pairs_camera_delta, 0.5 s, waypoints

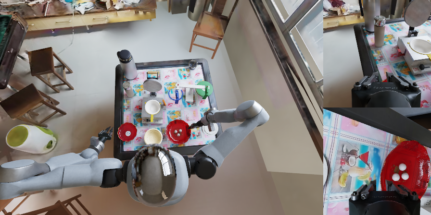R 239 181 1336, -48 40 78, -84 4 -54, 23. L -372 149 1160, 17 -48 86, 98 20 -8, 21. Camera 1361, 0 -34 -94

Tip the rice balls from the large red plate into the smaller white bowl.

R: position x=-1 y=+1 z=+0 rotation rx=+0.1 ry=-0.1 rz=-0.1 grip=-23 | L: position x=+0 y=+0 z=+0 grip=+1
